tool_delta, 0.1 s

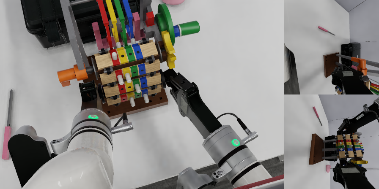R 53 654 266, -53 16 84, -4 -99 16, 17. L -86 650 229, -9 78 62, -21 -62 76, 19. Camera 822, 0 94 34, 100 0 0

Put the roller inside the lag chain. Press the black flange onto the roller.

R499500501500500500486 L502500499500501500486
